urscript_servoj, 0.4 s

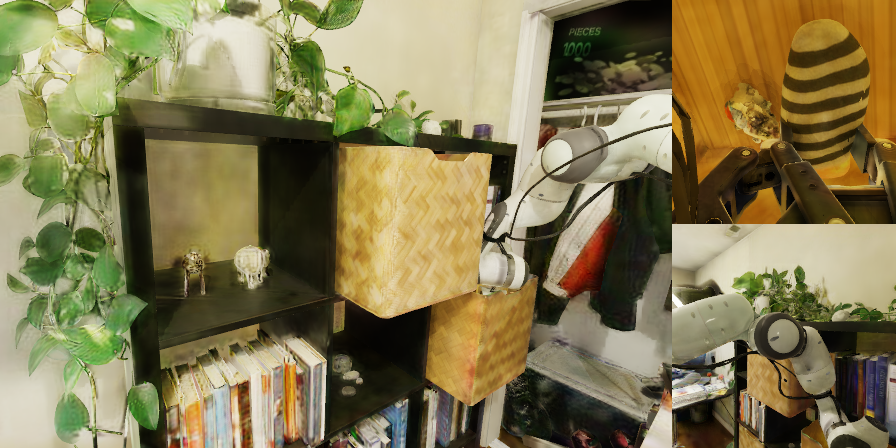R joints -23 65 -4 -91 22 145 149, 533 -256 78, -7 20 -98, -24 -96 -17, 44. Camera 78 695 646, 77 -61 -18, -61 -79 3
servoj([-0.4044, 1.1290, -0.0775, -1.5814, 0.3776, 2.5287, 2.5966])
rq_move(127)

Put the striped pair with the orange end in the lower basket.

servoj([-0.4189, 1.1448, -0.0673, -1.5588, 0.4273, 2.4645, 2.5731])
rq_move(244)
